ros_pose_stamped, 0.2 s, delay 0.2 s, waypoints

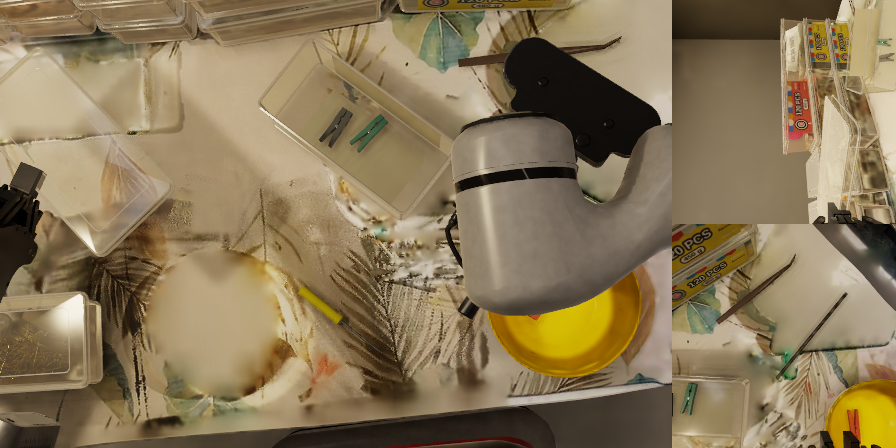R 236 -121 84, 4 -8 -100, -65 -76 3, 16. L 331 247 140, 88 -48 -3, -3 1 -100, 2. Camera 146 -45 856, 16 8 -98, -11 -99 -10
right_pose: {position: {x: 0.2363, y: -0.1206, z: 0.0843}, orientation: {x: 0.936, y: -0.348, z: 0.035, w: 0.031}}
right_gripper: {position: 0.0164}
left_pose: {position: {x: 0.3306, y: 0.2466, z: 0.1397}, orientation: {x: -0.365, y: 0.617, z: -0.600, w: 0.354}}
left_gripper: {position: 0.0017}

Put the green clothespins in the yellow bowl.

right_pose: {position: {x: 0.2742, y: -0.0877, z: 0.0841}, orientation: {x: 0.928, y: -0.369, z: 0.039, w: 0.030}}
right_gripper: {position: 0.0170}
left_pose: {position: {x: 0.3303, y: 0.2474, z: 0.1394}, orientation: {x: -0.365, y: 0.617, z: -0.600, w: 0.355}}
left_gripper: {position: 0.0000}
